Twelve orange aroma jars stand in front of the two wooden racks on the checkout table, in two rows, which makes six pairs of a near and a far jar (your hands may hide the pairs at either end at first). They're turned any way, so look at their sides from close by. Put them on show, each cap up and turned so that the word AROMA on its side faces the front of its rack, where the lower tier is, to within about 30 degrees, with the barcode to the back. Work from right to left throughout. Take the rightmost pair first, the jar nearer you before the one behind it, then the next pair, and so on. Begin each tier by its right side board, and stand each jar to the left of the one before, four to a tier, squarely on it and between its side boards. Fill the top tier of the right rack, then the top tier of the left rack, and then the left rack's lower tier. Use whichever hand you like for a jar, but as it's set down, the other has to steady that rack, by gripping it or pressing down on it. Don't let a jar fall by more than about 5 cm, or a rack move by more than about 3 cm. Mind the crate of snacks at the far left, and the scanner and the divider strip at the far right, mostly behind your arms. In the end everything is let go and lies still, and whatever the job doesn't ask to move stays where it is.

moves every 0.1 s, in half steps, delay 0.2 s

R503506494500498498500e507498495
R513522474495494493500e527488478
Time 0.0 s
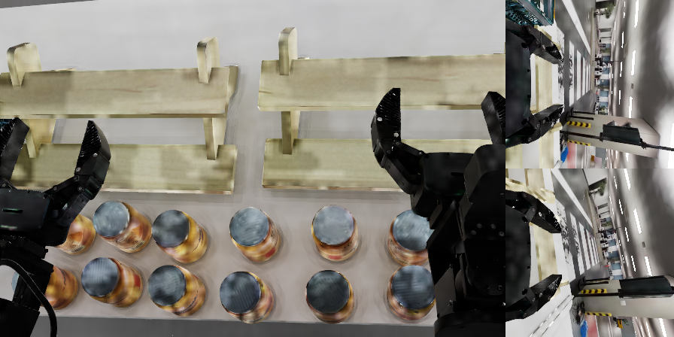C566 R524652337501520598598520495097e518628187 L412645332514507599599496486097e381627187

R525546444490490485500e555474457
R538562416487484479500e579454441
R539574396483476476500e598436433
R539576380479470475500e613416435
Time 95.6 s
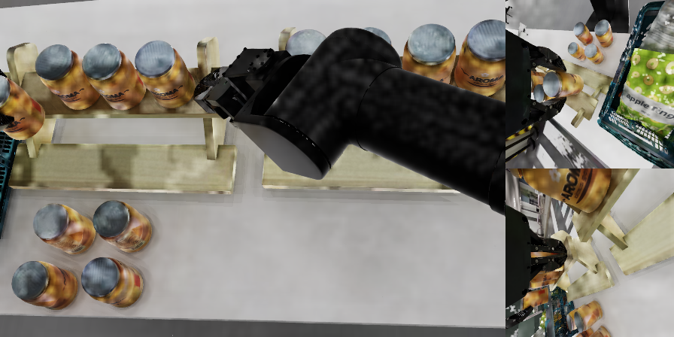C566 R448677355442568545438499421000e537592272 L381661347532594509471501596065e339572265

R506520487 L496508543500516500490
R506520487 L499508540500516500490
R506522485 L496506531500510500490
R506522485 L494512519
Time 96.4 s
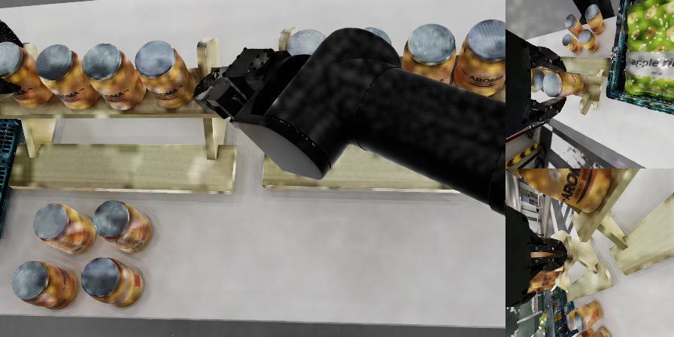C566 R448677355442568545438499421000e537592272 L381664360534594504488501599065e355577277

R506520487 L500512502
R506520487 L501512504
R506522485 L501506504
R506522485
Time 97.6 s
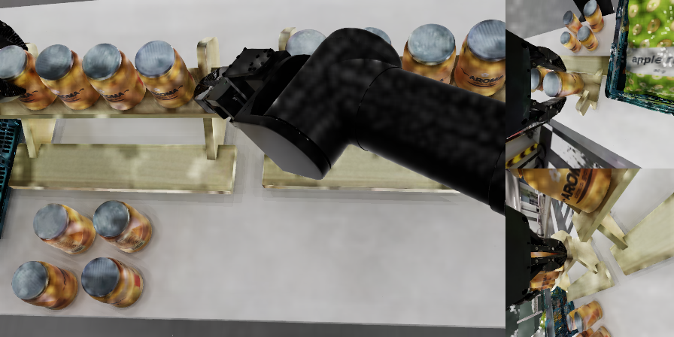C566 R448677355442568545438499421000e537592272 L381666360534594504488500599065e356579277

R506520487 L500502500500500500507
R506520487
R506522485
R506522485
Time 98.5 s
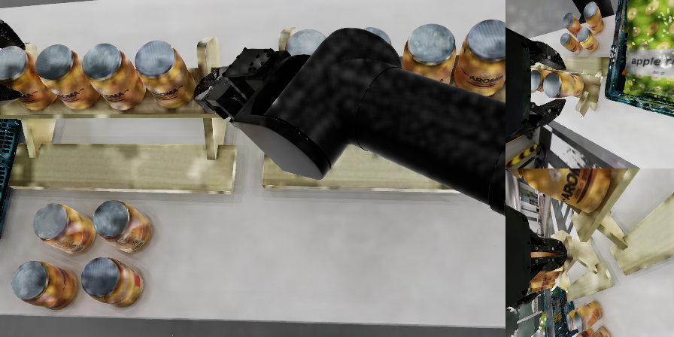C566 R448677355442568545438499421000e537592272 L380665360534594503488501599078e354577276

R506520487 L495440462502478500500
R506522485 L517474441502478500500
R506522485 L523498432500482500500
R506520487 L528514438500482498500
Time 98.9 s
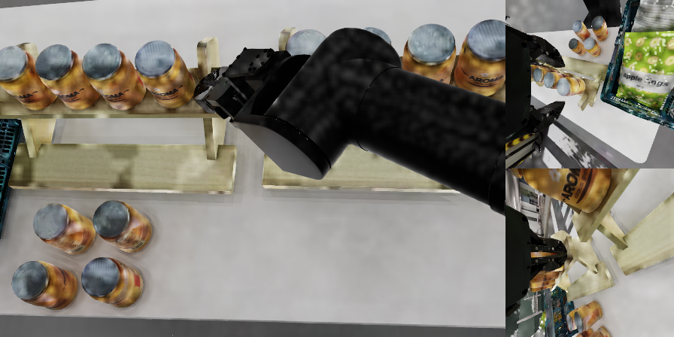C566 R448677355442568545438499421000e537592272 L376652353532594510471500596084e342571268

R506520487 L532528439500480498500
R506522485 L530536436498480500500
R506522485 L530536436498480500500
R506520487 L530536438500480500500
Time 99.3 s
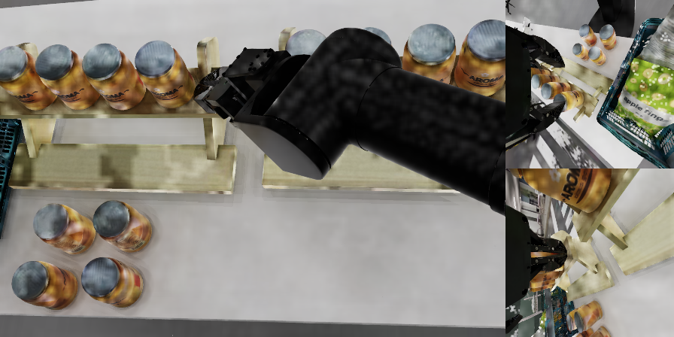C566 R448677355442568545438499421000e537592272 L380655343531594515459499591084e335571261

R506520487 L530536438500480498500
R506522485 L528536438498484498500
R506522485 L526536438498486500500
R506520487 L528536438498488500500
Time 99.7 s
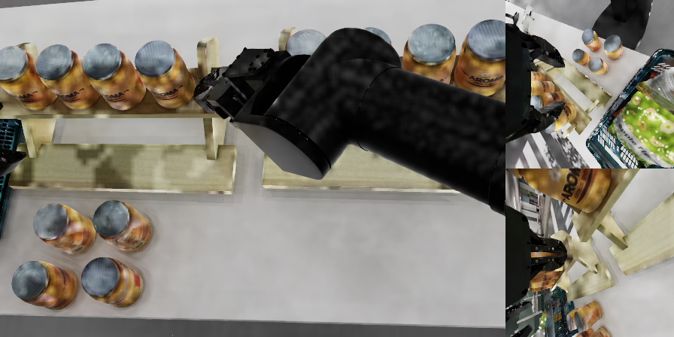C566 R448677355442568545438499421000e537592272 L386663332529594519445499584084e332574255

R506520487 L528536438
R506522485 L526536438
R506522485 L526538438
R506520487 L528538438
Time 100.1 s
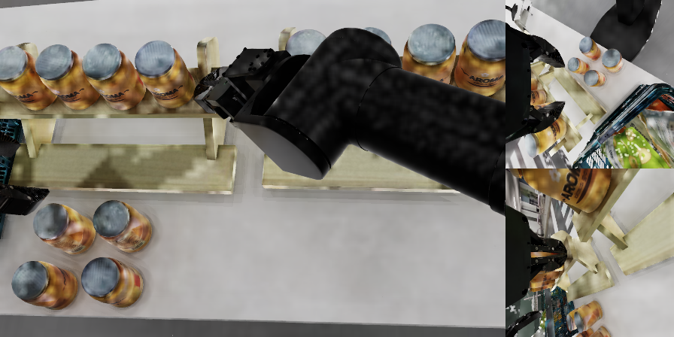C566 R448677355442568545438499421000e537592272 L391670320527594521440499580084e330577251

R506520487 L528538436
R506522485 L528538434
R506522485 L528540434
R506520487 L528540434
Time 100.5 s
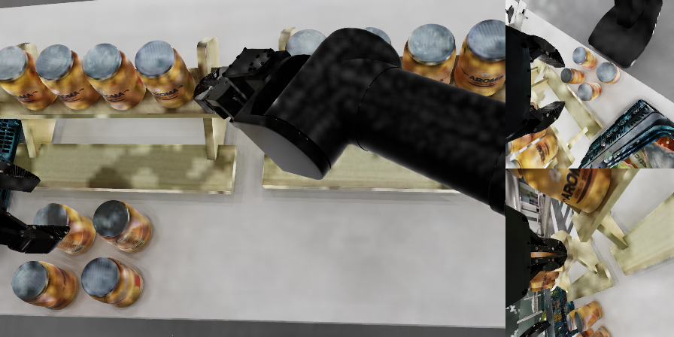C566 R448677355442568545438499421000e537592272 L396677309527594521440499580084e329580247

R506520487 L526536436
R506522485 L516524456
R506522485 L513520464
R506520487 L512518470
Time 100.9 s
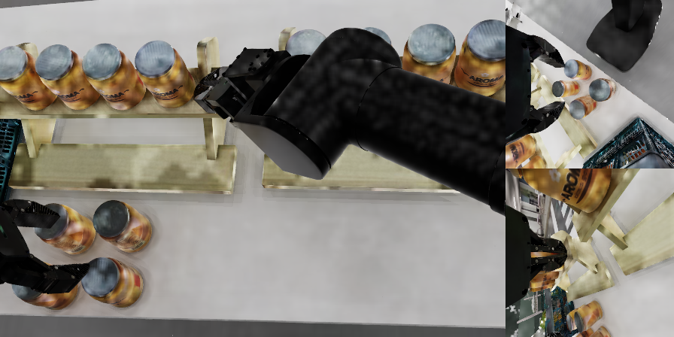C566 R448677355442568545438499421000e537592272 L401684298527594521440499580084e329582245

R506520487 L514518466
R506522485 L513514472
R506522485 L513512476
R506520487 L511510478
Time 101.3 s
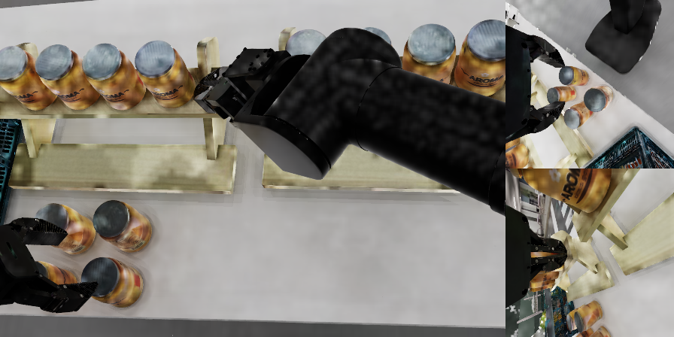C566 R448677355442568545438499421000e537592272 L403687293527594521440499580084e329584243

R506520487 L510510481
R506522485 L508508483
R506522485 L508508485
R506520487 L508508485
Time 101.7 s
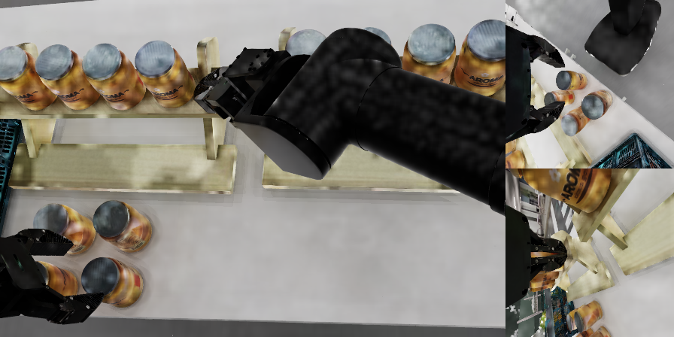C566 R448677355442568545438499421000e537592272 L405689290527594521440499580084e329585243

R506520487 L507506489
R506522485 L503502494
R506522485
R506520487
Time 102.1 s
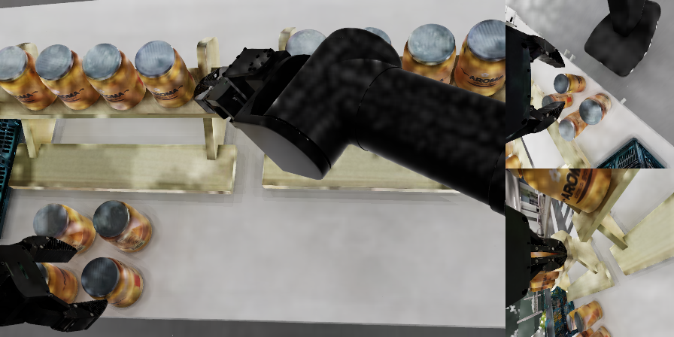C566 R448677355442568545438499421000e537592272 L405690288527594520440500580084e330586243

R506520487
R506522485
R506522485
R506520487
R506520487 L504514501
R506522485 L509528505
R506522485 L511542507
R506520487 L509548509
R506520487 L507538505
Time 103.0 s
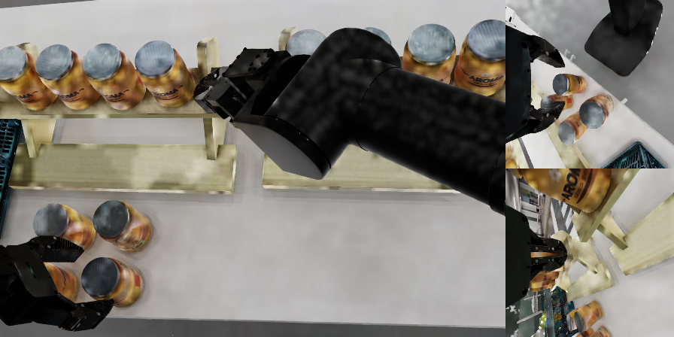C566 R448677355442568545438499421000e537592272 L408694289527594521440500580084e331588244

R506522485 L504526501
R506522485 L500514502500500500467
R506520487 L498506500500500500467
R506520487 L496502499500500500474
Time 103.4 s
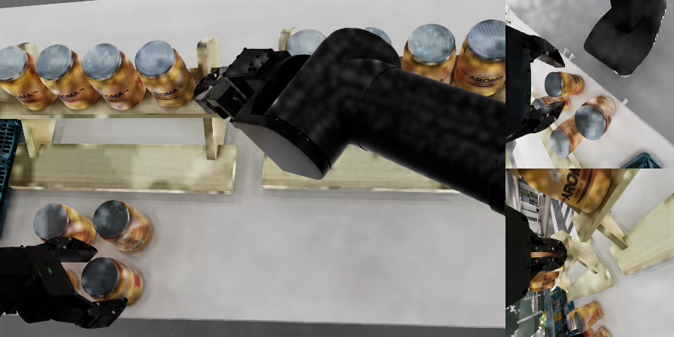C566 R448677355442568545438499421000e537592272 L409700290528594521440500580079e334591245

R506522485 L498502498500500500488
R506522485 L498502500500498502488
R506520487 L498502500500498502488
R506520487 L498474500
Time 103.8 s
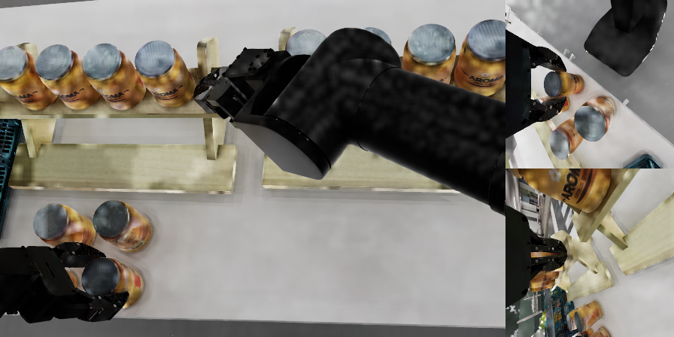C566 R448677355442568545438499421000e537592272 L409700290528594521440500580064e333591245

R506522485 L498448500
R506522485 L503416508
R506520487 L506398517
R506520487 L514390530504498497490
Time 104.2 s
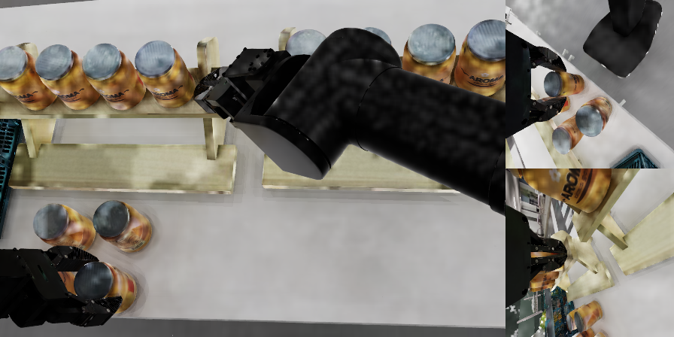C566 R448677355442568545438499421000e537592272 L408694288526595519440501580064e332589245

R506522485 L520388544
R506522485 L528416563506496499490
R506520487 L536446572506496499490
R506520487 L537466566
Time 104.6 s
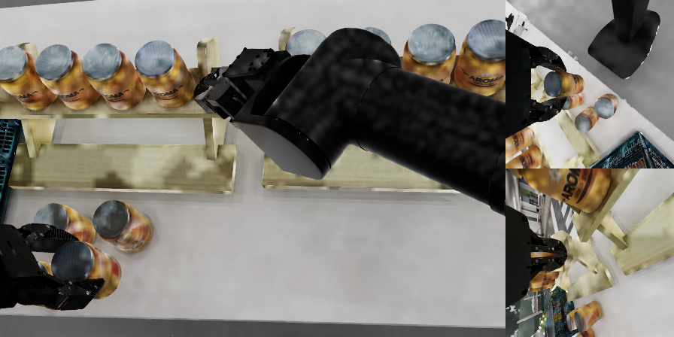C566 R448677355442568545438499421000e537592272 L410675292526595519438501579064e331583248

R506522485 L533482570e540524543
R506522485 L536496572502496500490e546530546
R506520487 L542504571502494498490
R506520487 L537508566
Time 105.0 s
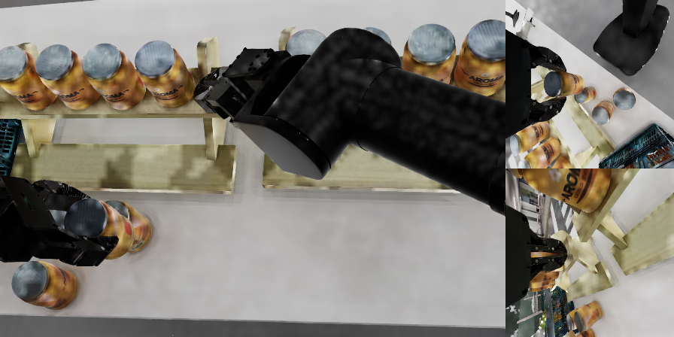C566 R448677355442568545438499421000e537592272 L419670306526594521437500578064e339586258

R506522485 L537508570502496500490
R506522485 L537508568
R506520487 L537514568
R506520487 L535518568500496500490
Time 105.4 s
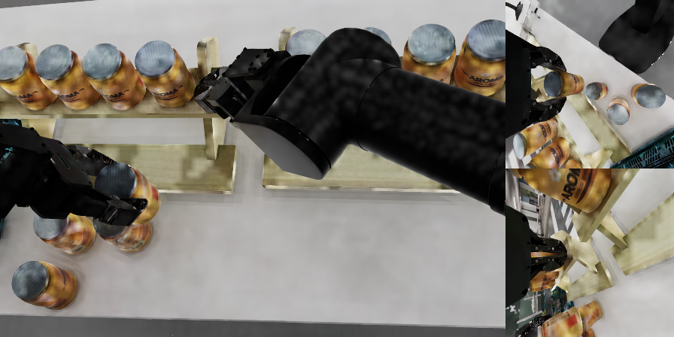C566 R448677355442568545438499421000e537592272 L425673317526594522436500577064e347590265

R506522485 L535520564
R506522485 L529528551
R506520487 L517532538502496500490
R506520487 L511532523
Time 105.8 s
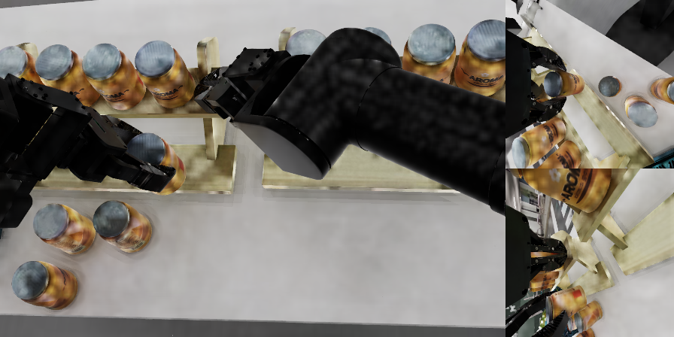C566 R448677355442568545438499421000e537592272 L432677329526594522435500576064e358592272

R506522485 L511526519
R506522485 L508522511
R506520487 L503520506
R506520487 L502516502
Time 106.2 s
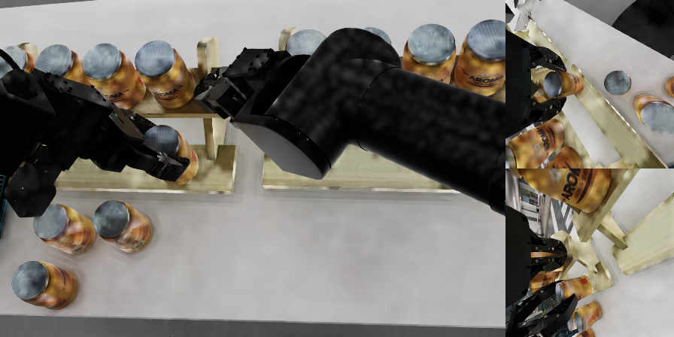C566 R448677355442568545438499421000e537592272 L435684334525594523434500575064e363594274

R506522485 L504514501
R506522485 L504512501
R506520487 L503512504
R506520487 L502512502
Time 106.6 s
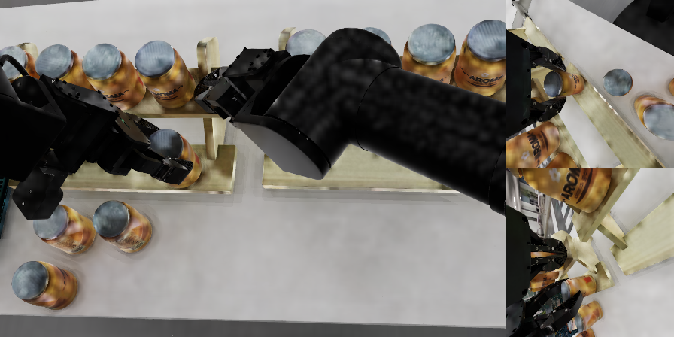C566 R448677355442568545438499421000e537592272 L435687334525594523434500575064e364595274

R506522485 L502506502
R506522485 L502504502
R506520487
R506520487
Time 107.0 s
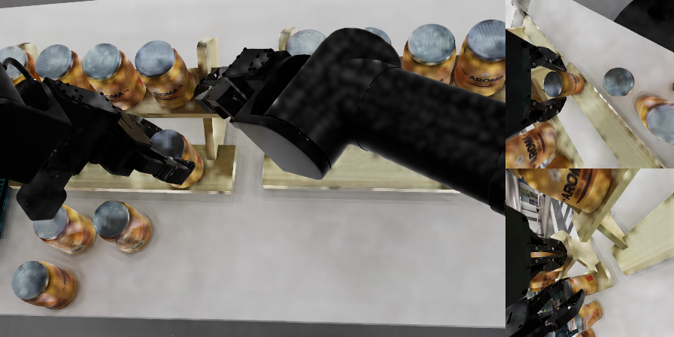C566 R448677355442568545438499421000e537592272 L435688334526594523433500575064e364595274

R506522485
R506522485
R506520487
R506520487
R506522485
R506522485 L500504498500500502514
R506520487 L500504498500500502509
R506520487 L500502498500500500507
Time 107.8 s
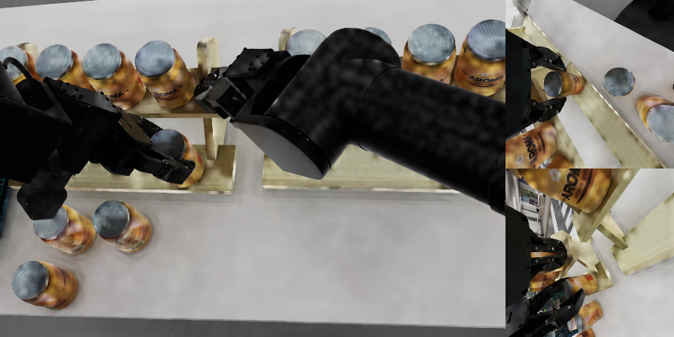C566 R448677355442568545438499421000e537592272 L435688334526594523433500575065e365595274

R506522485
R506522485
R506520487
R506520487
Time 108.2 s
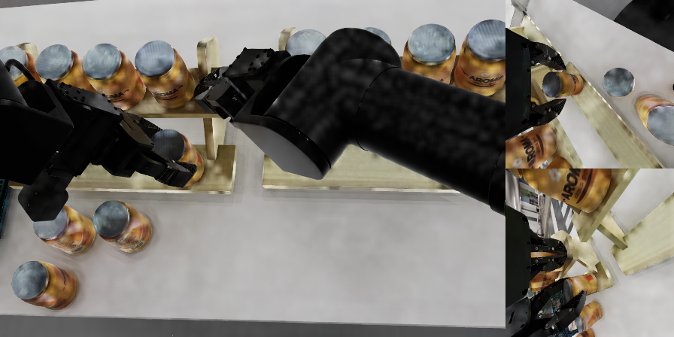C566 R448677355442568545438499421000e537592272 L435689334525594523434500575073e364595274

R506522485 L493476495500500500512
R506522485 L486452488500500500512
R506520487 L476450485500512500509
R506520487 L471460482502526500500
R506522485 L462478475502534500500
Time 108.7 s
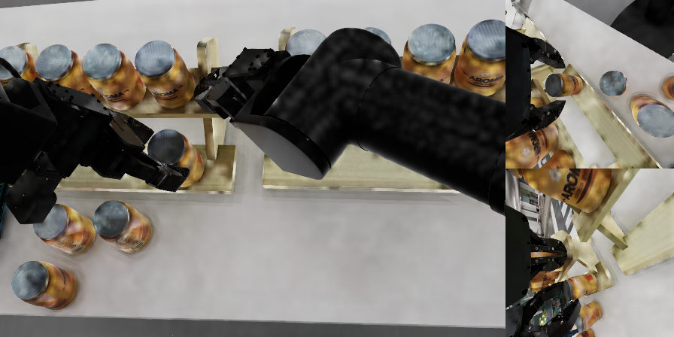C566 R448677355442568545438499421000e537592272 L433684331526594522435500576082e361593273

R506522485 L464488470500538500500
R506520487 L464496472500538502500
R506520487 L466500474500538502500
R506522485 L464504472500538500500
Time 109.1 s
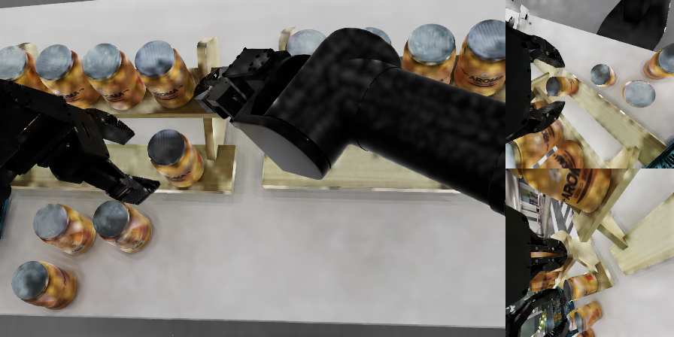C566 R448677355442568545438499421000e537592272 L425680326531594515457500590084e351585271

R506522485 L464506472500538500500
R506520487 L464508472500538500500
R506520487 L466508474500538500500
R506522485 L462510475500538502500
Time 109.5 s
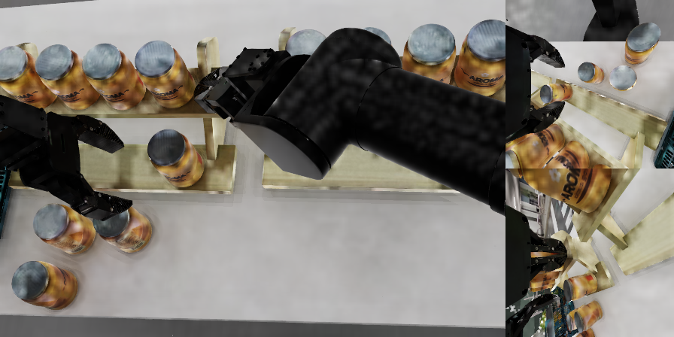C566 R448677355442568545438499421000e537592272 L419681321534594507480500598084e346580269

R506522485 L464512474500536502500
R506520487 L462514475500534500500
R506520487 L467516478500530500500
R506522485 L472514486498522502500
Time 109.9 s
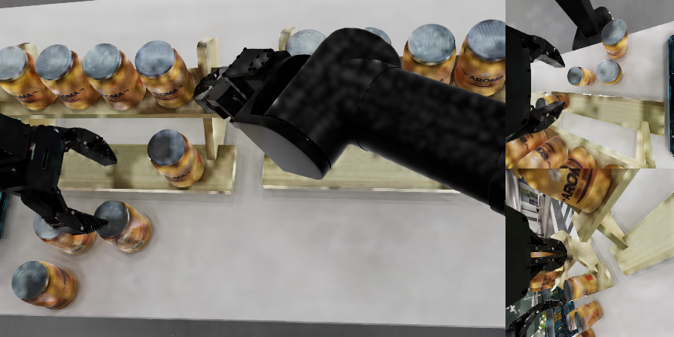C566 R448677355442568545438499421000e537592272 L413683316534594498508499600084e342578266

R506522485 L485514490498516502500
R506520487 L491516495500510500500
R506520487 L497516494500508500500
R506522485 L497516492500508500500
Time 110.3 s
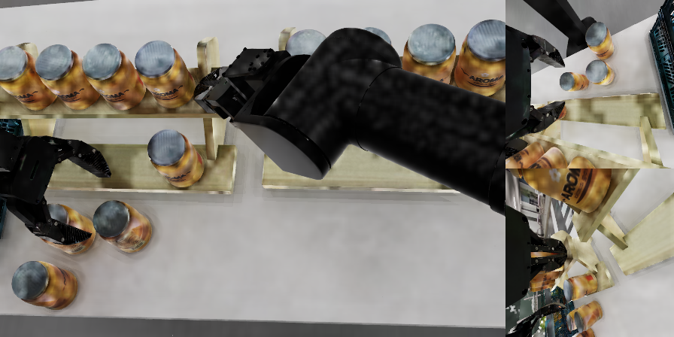C566 R448677355442568545438499421000e537592272 L408686313533594492524500597084e341578265

R506522485 L497514492500508500500
R506520487 L495516493500508500500
R506520487 L497516492500508500500
R506522485 L497510494
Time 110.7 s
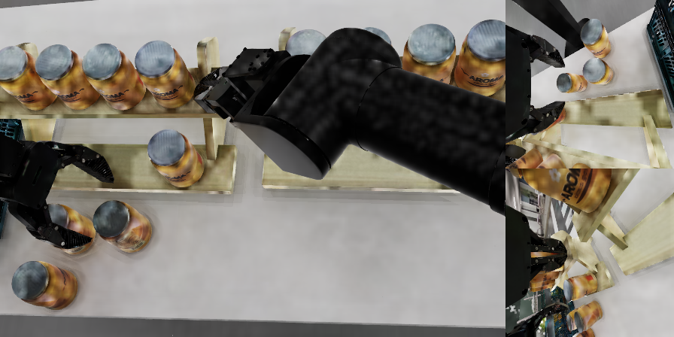C566 R448677355442568545438499421000e537592272 L408688312533594491528499596084e341578265

R506522485 L499504496e505494507
R506520487 Le505494507
R506520487
R506522485
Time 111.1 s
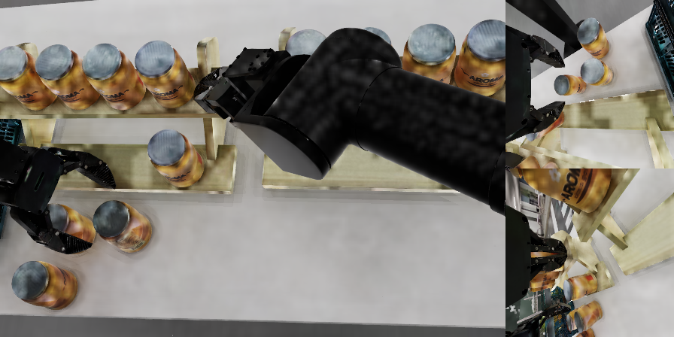C566 R448677355442568545438499421000e537592272 L407690310533594490531500595084e342579266

R506522485
R506520487
R506520487
R506522485
R506522485
R506520487
R506520487 L504514499
R506522485 L508528499
R506522485 L513542492
R506520487 L513550490
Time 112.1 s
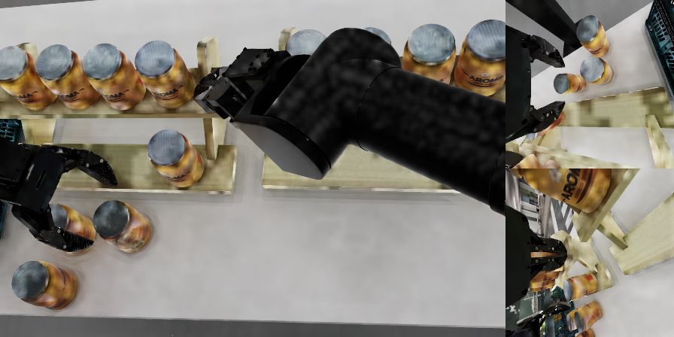C566 R448677355442568545438499421000e537592272 L408691311533594490531499595084e343579267

R506520487 L511540491
R506522485 L505528491
R506522485 L501512496498500502468e509500509
R506520487 L499506496498500502468e505496507
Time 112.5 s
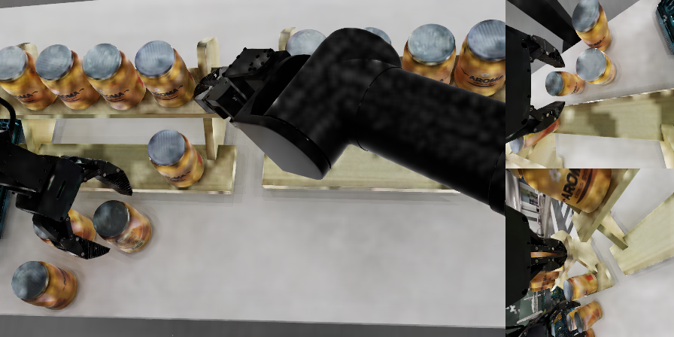C566 R448677355442568545438499421000e537592272 L410699310533594490531499595084e346583268

R506520487 L498500502500500500473
R506522485 L496500501500500500488
R506522485 L498502500500500500489
R506520487 L500502500500500500489
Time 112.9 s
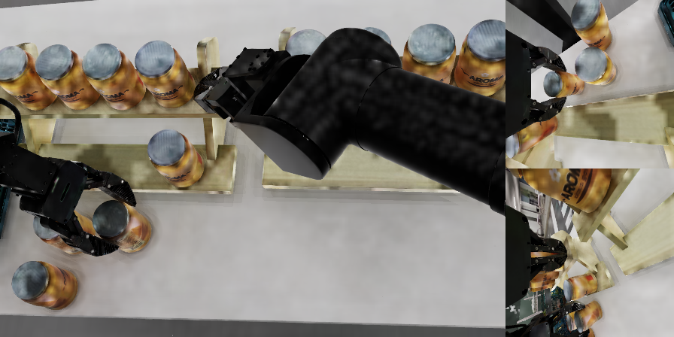C566 R448677355442568545438499421000e537592272 L411700310532594489531500595064e347583269

R506520487 L498474500
R506522485 L498448500
R506522485 L504442503502492498490
R506520487 L509452505502486498490
R506520487 L508466503502474498490
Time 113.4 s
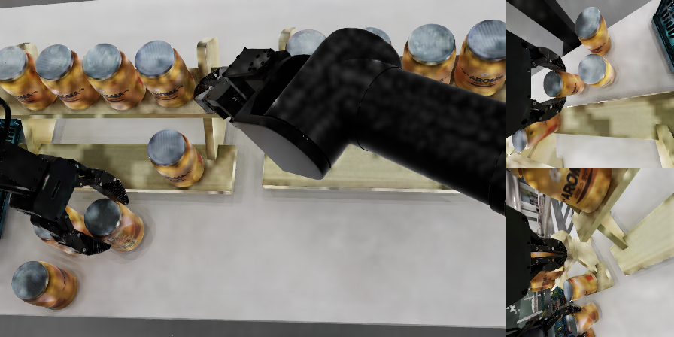C566 R448677355442568545438499421000e537592272 L409695310532594489530501595064e345580268

R506522485 L509470505502466498490
R506522485 L508472503500464500490
R506520487 L508474503500464500490
R506520487 L508476503502464498490
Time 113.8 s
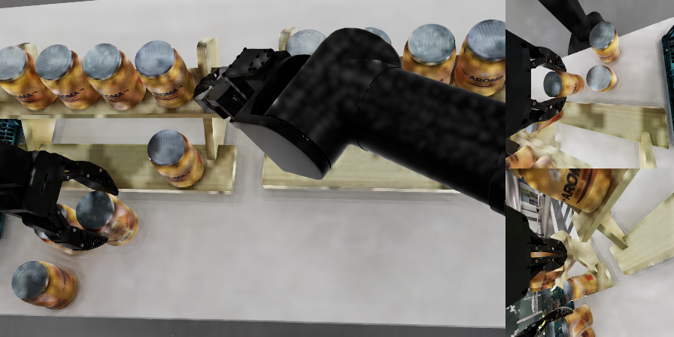C566 R448677355442568545438499421000e537592272 L410689310533594497509500600064e341577265

R506522485 L506478503502462498490
R506522485 L506478503500462498490
R506520487 L509478505502464498490
R506520487 L507478507502464498490
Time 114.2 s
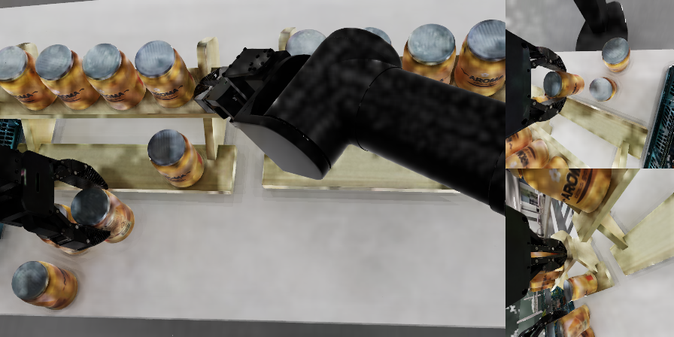C566 R448677355442568545438499421000e537592272 L410685311533594506481500598064e339577263

R506522485 L507480505500462498490
R506522485 L507480509502462500490
R506520487 L508480511502464500490
R506520487 L506482511502464498490
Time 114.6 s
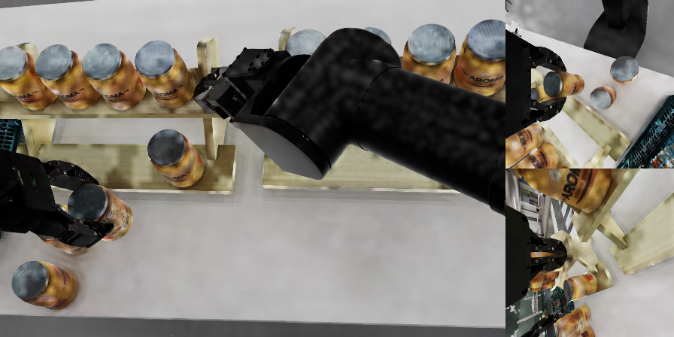C566 R448677355442568545438499421000e537592272 L410682312530594515454500589064e338579261

R506522485 L504484516502462498490
R506522485 L502486516500460500490
R506520487 L504486518502460500490
R506520487 L509486519502462498490
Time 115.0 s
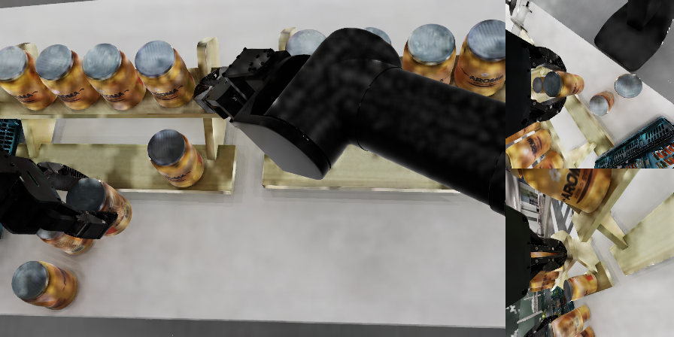C566 R448677355442568545438499421000e537592272 L410678314523594523429500571064e338581260

R506522485 L506490515502462498490
R506522485 L504492518502462498490
R506520487 L506494517500462498490
R506520487 L507496519500462500490
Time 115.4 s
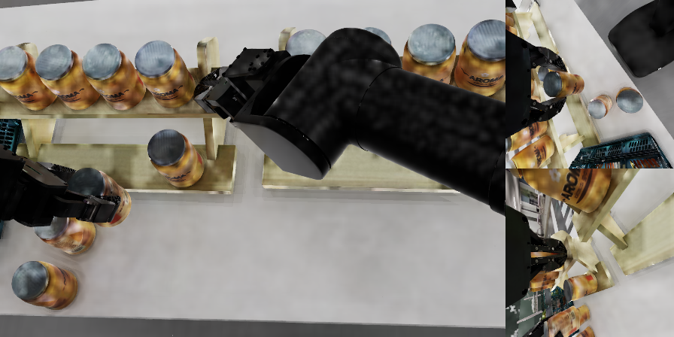C566 R448677355442568545438499421000e537592272 L411676317516594530412499548064e339584259

R506522485 L507496519502462500490
R506522485 L506498517502462498490e511530494
R506520487 L506500515500460498490e513532494
R506520487 L508502515500460498490
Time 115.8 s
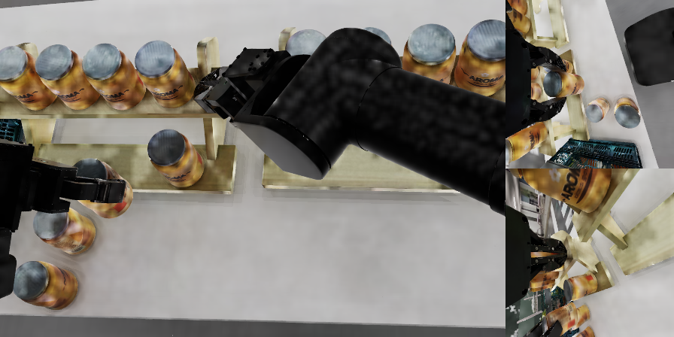C566 R448677355442568545438499421000e537592272 L411676321506594534403498522064e341588259

R506522485 L506502517500462498490
R506522485 L506502517500462498490
R506520487 L506502517502460498490
R506520487 L506504515502460498490
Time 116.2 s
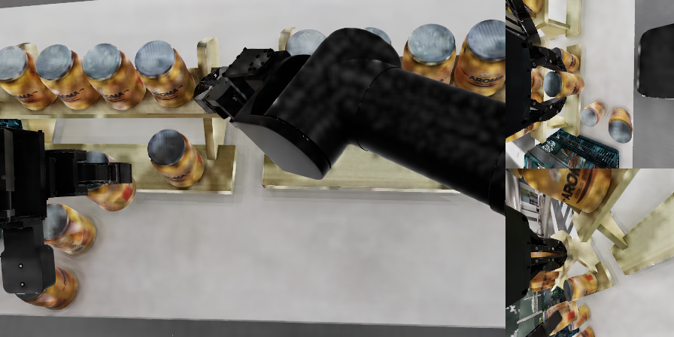C566 R448677355442568545438499421000e537592272 L412676324497594534400499494064e344593259

R506522485 L506506515500462500490
R506522485 L506506517500462500490
R506520487 L508504517500460498490
R506520487 L506506517500460498490
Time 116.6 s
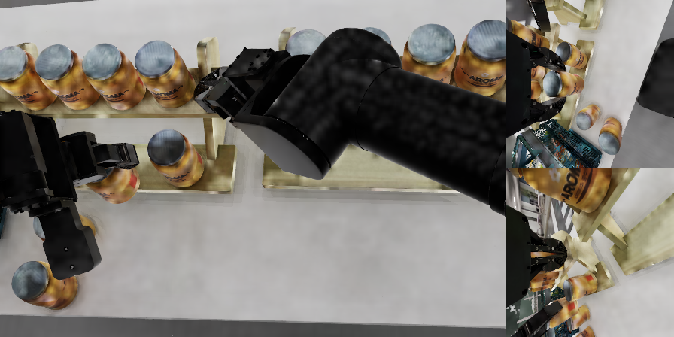C566 R448677355442568545438499421000e537592272 L412678327487594532406499467064e349599260

R506522485 L507506519502460498490
R506522485 L505508520502460500490
R506520487 L505508520500462500490
R506520487 L507518525500478498490
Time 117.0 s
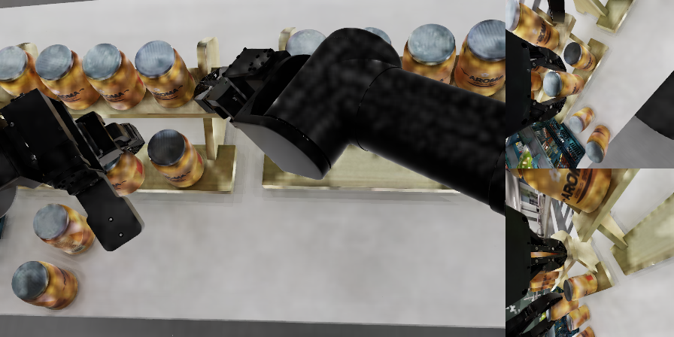C566 R448677355442568545438499421000e537592272 L413679330479594527419499441064e357604262

R506522485 L506522529502492498490
R506522485 L501522526
R506520487 L502518516
R506520487 L501516508
